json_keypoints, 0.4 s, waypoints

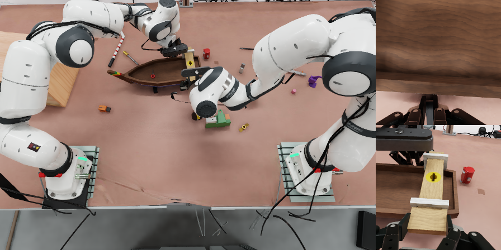R 370 -28 113, 76 9 -64, 12 -99 2, 57. L 576 72 16, 0 0 -100, -23 97 0, 14. Camera -225 8 1027, 37 -1 -93, -2 -100 0
{"right": {"points": [278.1, -38.3, 190.4, 364.9, 9.9, 112.9, 374.4, -66.0, 114.1]}, "left": {"points": [575.3, 72.7, 136.4, 571.6, 89.1, 16.4, 579.6, 55.6, 16.5]}}

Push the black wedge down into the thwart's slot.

{"right": {"points": [278.3, -38.3, 190.5, 367.5, -9.6, 113.2, 372.1, -46.4, 113.8]}, "left": {"points": [567.3, 74.9, 198.5, 564.6, 84.7, 78.5, 569.2, 65.2, 78.5]}}
